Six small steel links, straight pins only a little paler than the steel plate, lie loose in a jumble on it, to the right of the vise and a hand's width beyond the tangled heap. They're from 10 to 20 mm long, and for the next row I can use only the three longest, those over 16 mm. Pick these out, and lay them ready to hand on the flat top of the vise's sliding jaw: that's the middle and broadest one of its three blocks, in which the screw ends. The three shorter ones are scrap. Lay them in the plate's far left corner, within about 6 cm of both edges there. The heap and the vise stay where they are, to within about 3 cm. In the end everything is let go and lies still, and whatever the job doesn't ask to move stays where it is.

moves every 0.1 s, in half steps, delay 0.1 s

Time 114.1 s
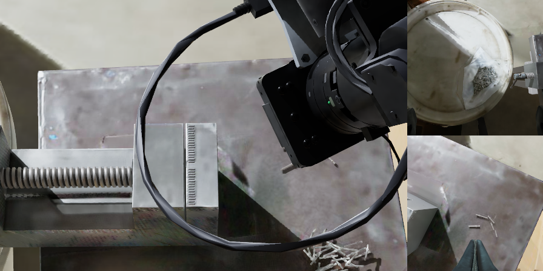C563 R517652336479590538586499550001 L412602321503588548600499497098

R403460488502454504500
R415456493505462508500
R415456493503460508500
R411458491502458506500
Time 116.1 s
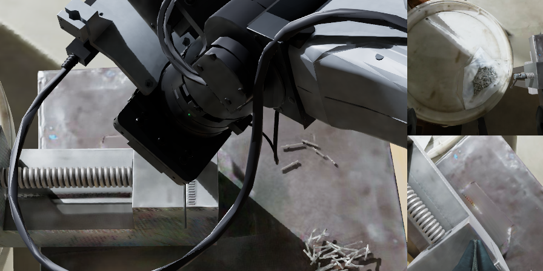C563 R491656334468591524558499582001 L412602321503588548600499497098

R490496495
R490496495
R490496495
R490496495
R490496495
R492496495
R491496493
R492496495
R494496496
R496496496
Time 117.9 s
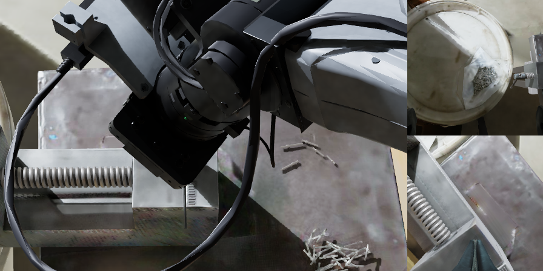C563 R490656333467591523557500582001 L412602321503588548600499497098

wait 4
R500498502500502500515
R500498502500502500515
R500496502500502500509
hold
hold
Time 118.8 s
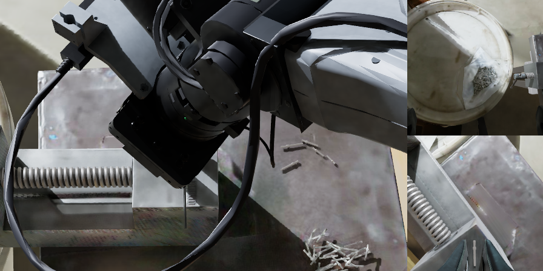C563 R490656333467591523557500582015 L412602321503588548600499497098

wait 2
R500496502
R495448508509504507500
R491398517517504515500
R495394518517496515500
R503402514515486513500
R511422511513478509500
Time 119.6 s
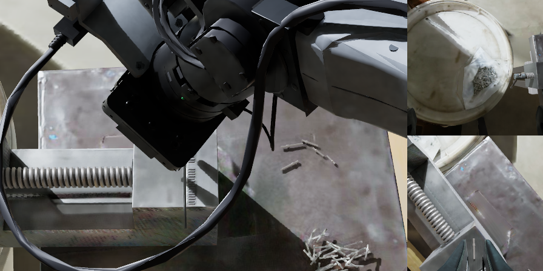C563 R489648334464590526557499582015 L412602321503588548600499497098

R515440507508470505500
R533448511508464505500
R545450516510456505500
R557478507508450503500
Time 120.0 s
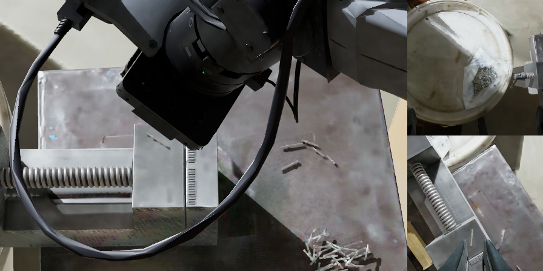C563 R491644334461590520546500589015 L412602321503588548600499497098

R560498499506448502500
R545502490504458502500
R543528488498458498500
R544546492494456498500
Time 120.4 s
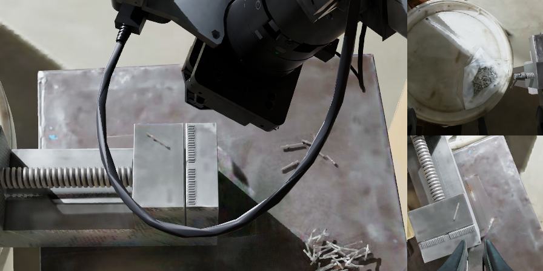C563 R499645335458590511525500597015 L412602321503588548600499497098

R540548497494462498500
R539538507498458500500
R537518513504454504500
R544514519508448505500
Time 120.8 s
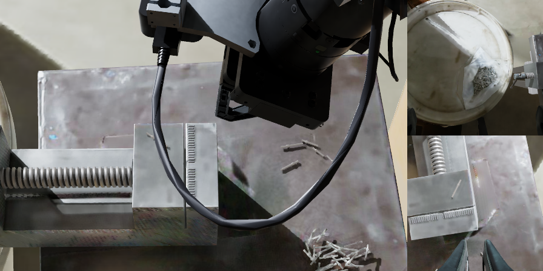C563 R506650335459591500507503600015 L412602321503588548600499497098

R544514521511446507500
R541528515508444505500
R537538511506444505500
R531546510506444505500
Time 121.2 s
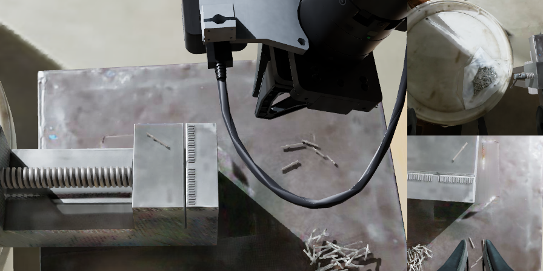C563 R512653337458591493486501599015 L412602321503588548600499497098

R527548510507444507500
R519550509507448507500
R515548507507454507500
R510534505504464506500
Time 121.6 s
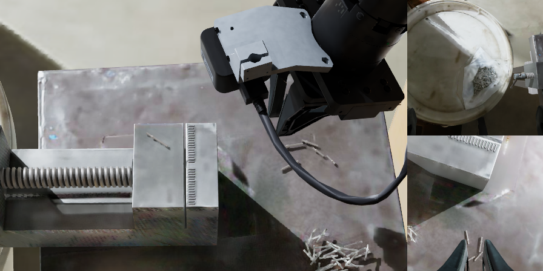C563 R515662338461591483462501593015 L412602321503588548600499497098

R508526501502476504500
R506522502502486504500
R506524500500494502500
R507526493
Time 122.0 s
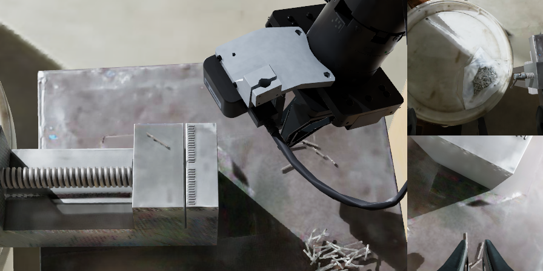C563 R515666338463591480452499588015 L412602321503588548600499497098

R509532489
R511534483494498496500
R511534485494498496500
R511534487494498496500
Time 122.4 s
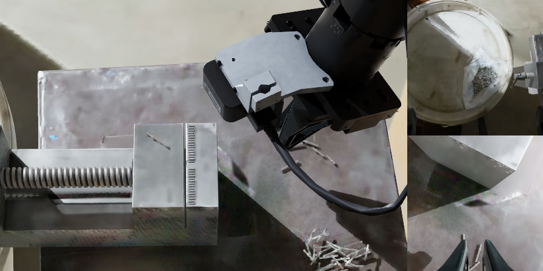C563 R515668338462591481452498587015 L412602321503588548600499497098

R511530487494498496500
R511524487494498496500
R511520489
R511520489
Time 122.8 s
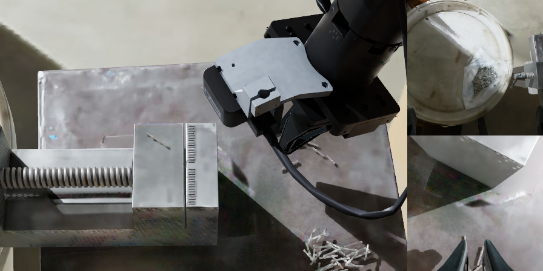C563 R515669337463591480452499587015 L412602321503588548600499497098

R511520489
R511520489
R511520489
R511520489
R509516491
R508510495
R504504500
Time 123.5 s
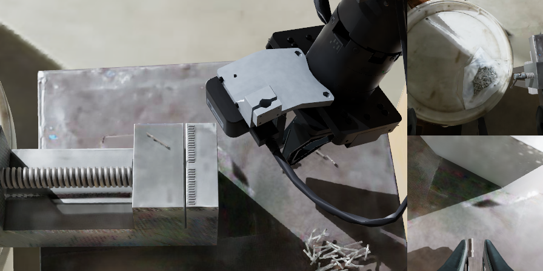C563 R516671336464591478451502587015 L412602321503588548600499497098

hold
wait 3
R502492504508500501500
R502482506512500501500
R506484502512500499500
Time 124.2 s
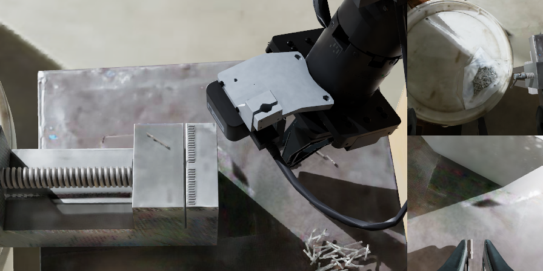C563 R516673336464591478451501587015 L412602321503588548600499497098

R504480504512500501500
R502484504508500501500
R502488504504500502500
R500490504
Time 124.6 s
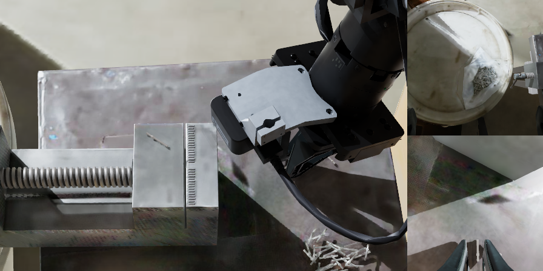C563 R517675335466592479451501587015 L412602321503588548600499497098

R500494502502500500500
R500500500
R500504500500500500500
R500506498
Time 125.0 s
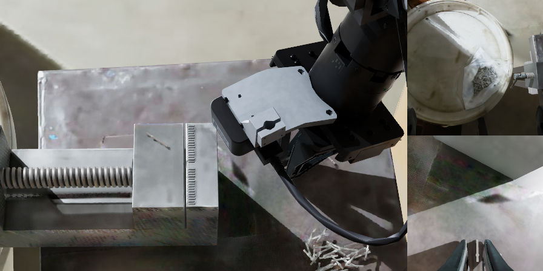C563 R517676335466592480450501587015 L412602321503588548600499497098

R500506498498502500500
R498504496
R498504496
R500504496
R500504496
R500504496
R500506496
R500504496
R500504496
R500504496
R500504498
R500504498
R500504498
R500504498
R500504496
R500504496496500500495
R500504498496500500495
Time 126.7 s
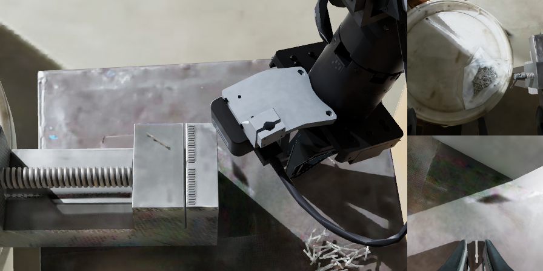C563 R517676335465592480450500587014 L412602321503588548600499497098

R500504498496500500495
R500504498498500500495
R500504500498500500495
R502504498498500500495
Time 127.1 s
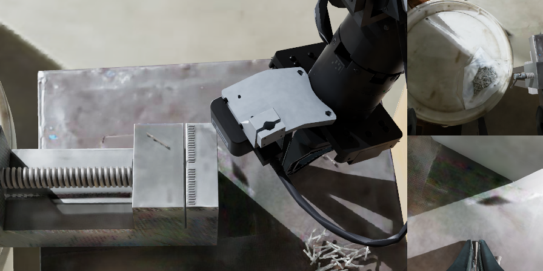C563 R517676335465591479451501587004 L412602321503588548600499497098

R495480508504500504500
R489458517511500507500
R484434525515500511500
R478410532521500514500
R480380532521504514507
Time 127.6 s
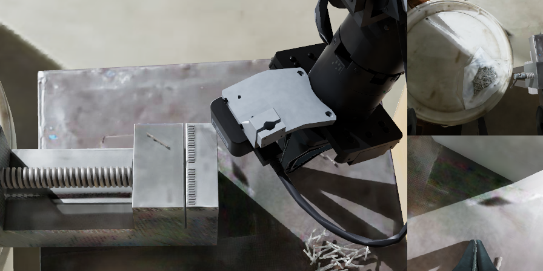C563 R517675336464591480451500587001 L412602321503588548600499497098

R484356523517508513500
R475338514515510513500
R464332507513512513500
R439372495507512509500
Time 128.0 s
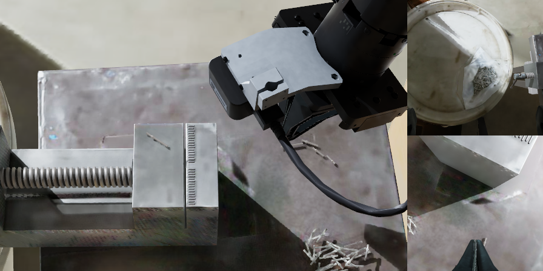C563 R516661336463591482453498588001 L412602321503588548600499497098

R414412483501512508500
R418444477496510504500
R420454474496514502500
R422462480500516500500
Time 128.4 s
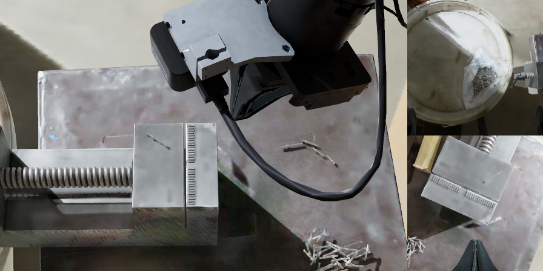C563 R505651334461591484456497590001 L412602321503588548600499497098

R432464483502514498500
R445482486502512498500
R457500491500512498500
R467510495500510498500
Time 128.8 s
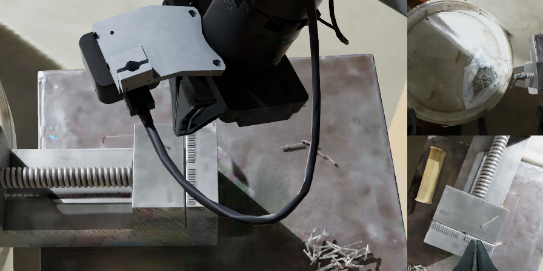C563 R495650330461591484461499592001 L412602321503588548600499497098

R471512492500508498500
R477508490
R485510489498504498500
R491510491
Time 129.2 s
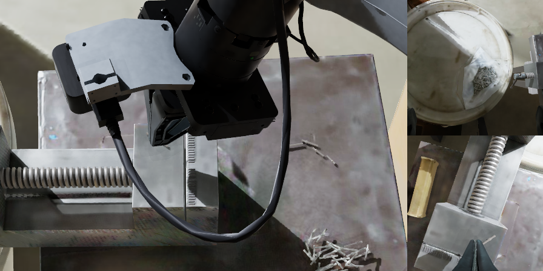C563 R491653329461591485463500593001 L412602321503588548600499497098

R493510493
R491510491498500500500
R491508491
R491506491
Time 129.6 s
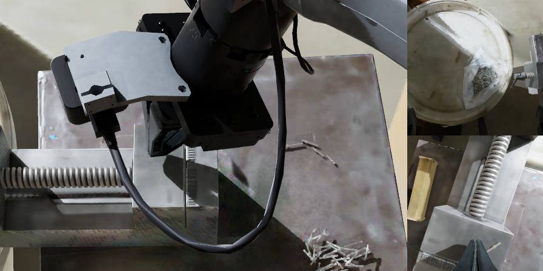C563 R491655328462591484464501593001 L412602321503588548600499497098

R491500493
R491494493
R493494493
R491494493
R491494493
R493494493
R491494493
R491494493
R491494493
R491494493
R491494493
R493494493
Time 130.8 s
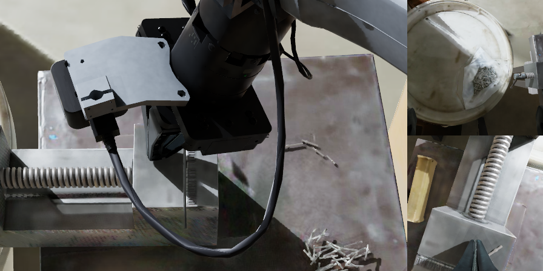C563 R491656328462591484464501593001 L412602321503588548600499497098

R494494495
R500496500
R502496502
R502494502
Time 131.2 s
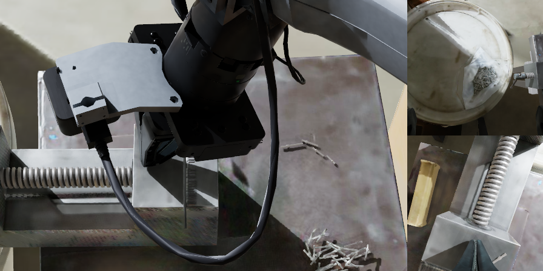C563 R490656327462591484463501593001 L412602321503588548600499497098

R502494502
R500494502
R502496504
R502496504
R500494502
R502494502
R502494502
R502494502500500500515
R502494502500500500515
R500494504500500502509
R500494504
R500494504
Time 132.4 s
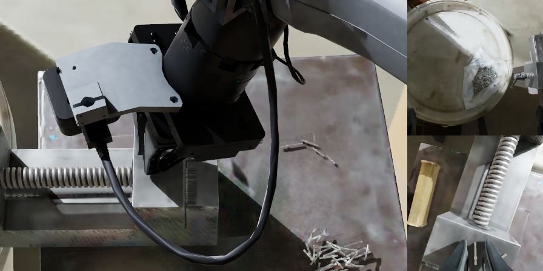C563 R490656327462591484463501593015 L412602321503588548600499497098

R502494504
R502494504
R500494504
R503448516511500509500
R506400528521498516500
R519384535519502516500
R529370542518504519500
R548406552513508517500
R561452559511510513500
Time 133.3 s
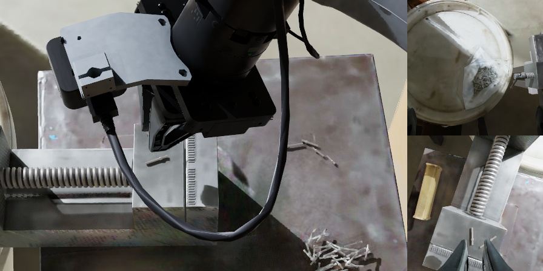C563 R492648329460590486464499593015 L412602321503588548600499497098

R569486555507510507500
R551488534506504505500
R555488530507504507500
R565490529509504507500
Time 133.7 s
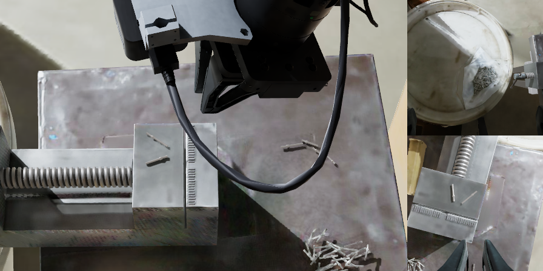C563 R501650337458590488471499596015 L412602321503588548600499497098

R575492530508506505500
R575498530511508507500
R564508525513508507500
R553510516508506505500
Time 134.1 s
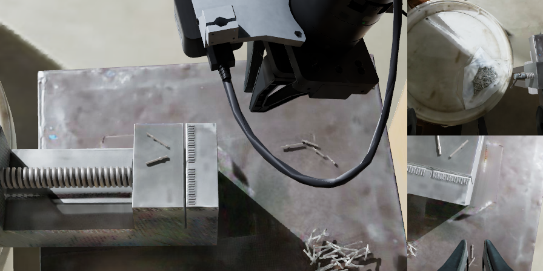C563 R511656340458590490476500597015 L412602321503588548600499497098

R539518509504506504500
R523520508502506504500
R516520505500506502500
R515518507498508502500
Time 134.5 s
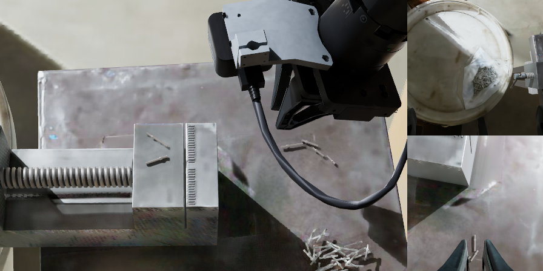C563 R515663340458590490479500598015 L412602321503588548600499497098

R515520507498508502500
R515522507496508500500
R515518507496508500500
R513514507498506500500
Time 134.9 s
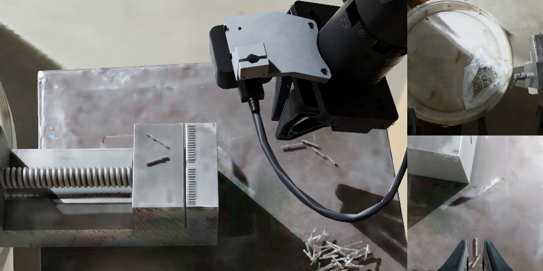C563 R516667340458590490480501598015 L412602321503588548600499497098

R511512507
R508512505500502498500
R508514503
R508516503502502498500
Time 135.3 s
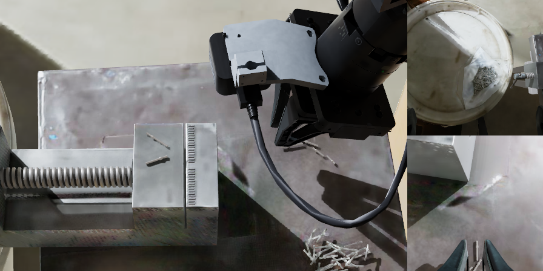C563 R516670340458590490481502598015 L412602321503588548600499497098

R508512505
R510506505
R511500507
R511500507
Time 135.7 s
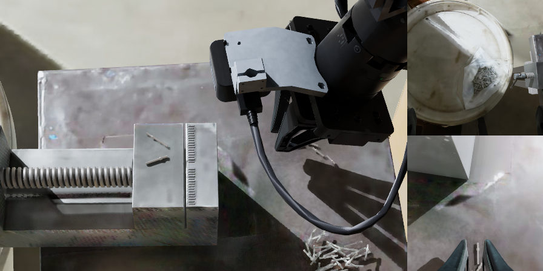C563 R516672340458590490481502598015 L412602321503588548600499497098

R509500507
R509500507
R511500507
R511500507
R511500507
R509500507
R509500507
R509498507
R509498507
R511500507
R508508505502502496500
R508514503
R508514501
R508514501502502496500
R510514503504502494500
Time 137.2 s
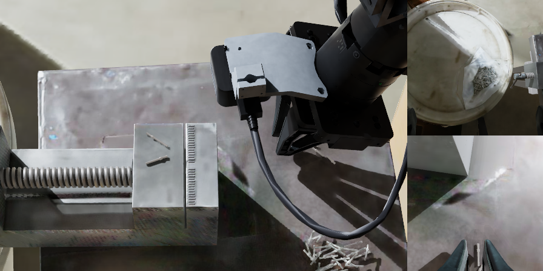C563 R516674340459591491482502598015 L412602321503588548600499497098

R510512503504500494500
R508512501
R506510504
R504510502
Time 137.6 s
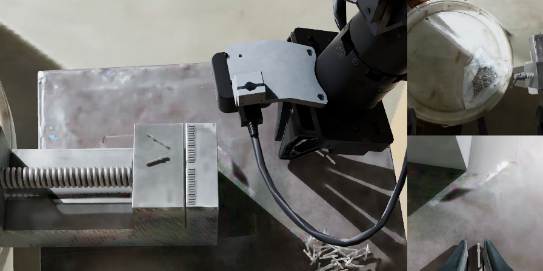C563 R517675340460591492482501598015 L412602321503588548600499497098

R502508502500500500500
R502506502
R502506500
R502506500
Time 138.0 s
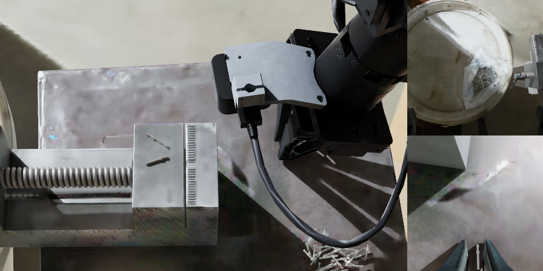C563 R517676340460591492482501598015 L412602321503588548600499497098

R502506500
R504506500
R504506500
R502506500
R504506500
R504506500
R504506500
R502506500
R502506500
R504506500
R504506500500500500495
R504504500500500500495
R504506498500500500495
R506506498500500498495
R506506498498500498495
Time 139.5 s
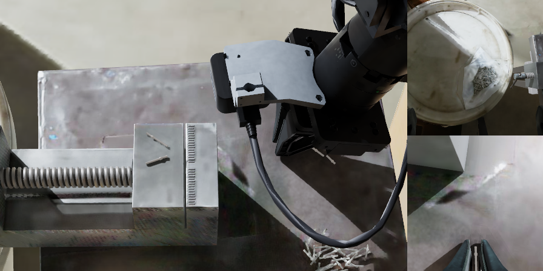C563 R516676340459591492482500598008 L412602321503588548600499497098

R508504497500500496495
R505482510506500500500
R499458518512500501500
R496434526516500505500
R493410535523500506500
R493384535525504506507
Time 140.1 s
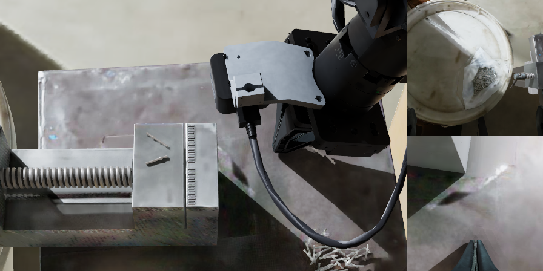C563 R516675340459591492482500598001 L412602321503588548600499497098

R497364532523508506500
R491348519518512505500
R485344509514516505500
R459358491515518507500
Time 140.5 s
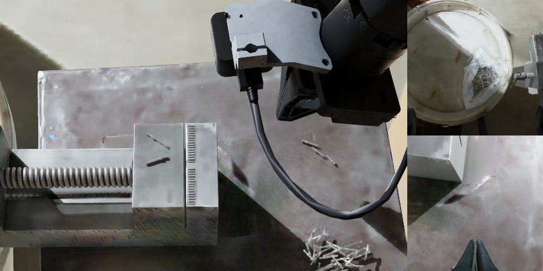C563 R516659341459591496486498599001 L412602321503588548600499497098

R438372475513518509500
R427398466511518509500
R425414470511520509500
R436424481511520509500
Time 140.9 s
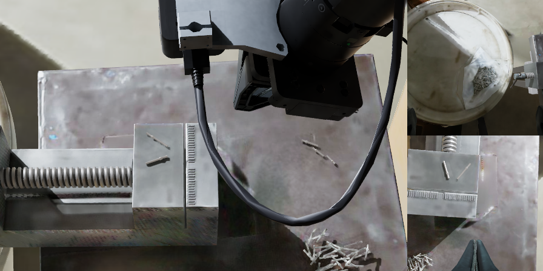C563 R504649334457590499491497600002 L412602321503588548600499497098

R438428481511522509500
R438428477511522511500
R446428478511518511500
R464460483506516505500
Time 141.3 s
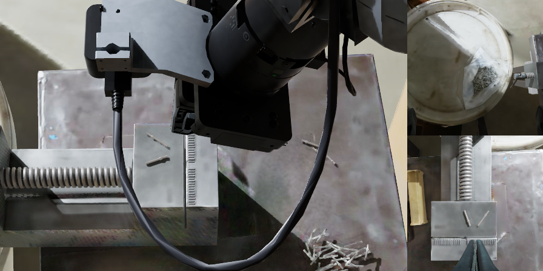C563 R493647327456590501497497600002 L412602321503588548600499497098

R481488493502514502500
R492494501502510500500
R500512496500508496500
R500520494498506496500
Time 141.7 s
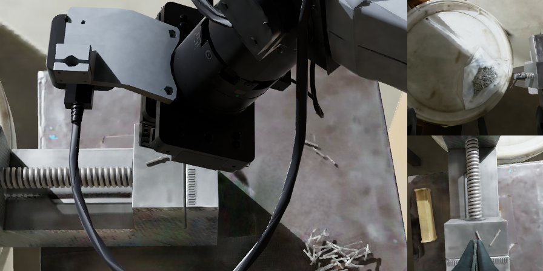C563 R490647326456590503501497600002 L412602321503588548600499497098

R499528490498506494500
R500526494498504494500
R500516496
R500512500
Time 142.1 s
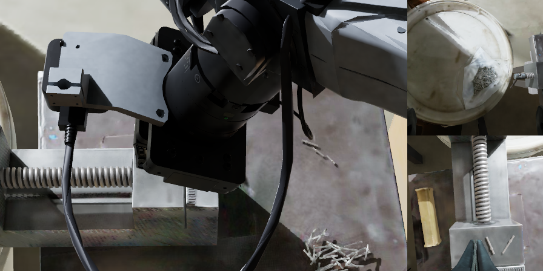C563 R489652324459591501503500600002 L412602321503588548600499497098

R500510502
R500510500500502500500
R500512500
R500512498
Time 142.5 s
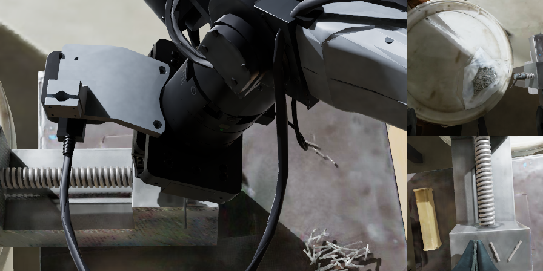C563 R489654323459591501503501600002 L412602321503588548600499497098

R500508498
hold
R500496502
R500494502
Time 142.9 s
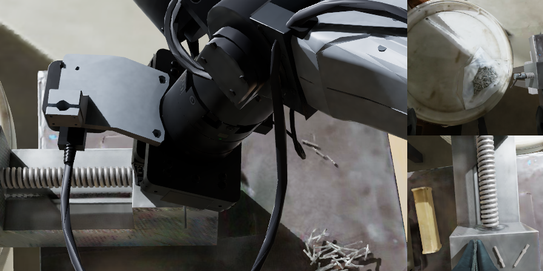C563 R489656323459591500503501600002 L412602321503588548600499497098

R500494502
R500494502
R500494502
R500494502
R500494502
R500496502
R500494502
R500496502
R500496502
R500496502
R500496502502500500514
R500494502502500500514
R500494502502500500509
R500496504
R500496504
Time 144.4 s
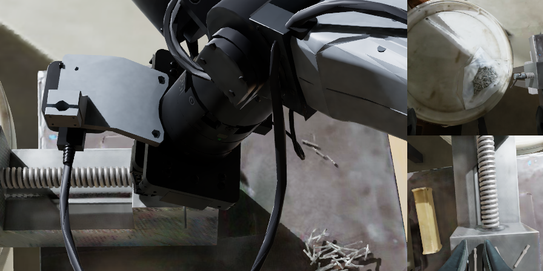C563 R489656323459591500503501600014 L412602321503588548600499497098

R500496504
R500494504
R500494504
R497446510511500507500
R491398519519500514500
R515382533519508514500
R534374549519516514500
R556418552513516511500
R573466554509516507500
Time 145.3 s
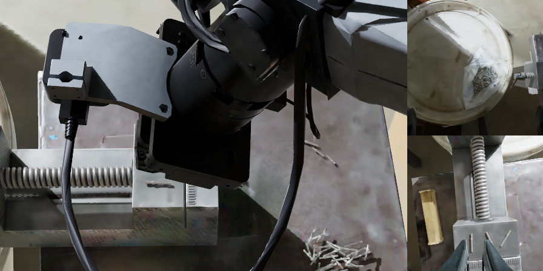C563 R491646325456590505506497600014 L412602321503588548600499497098

R568494541504510506500
R569504535502508504500
R569498539504510506500
R563488539506510505500
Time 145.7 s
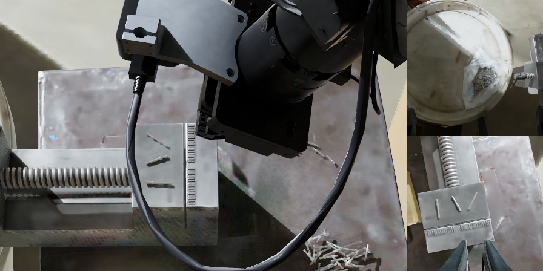C563 R501649332457590508515498599014 L412602321503588548600499497098

R566488541506510505500
R568492541506510505500
R563494539506510505500
R551510530502510504500
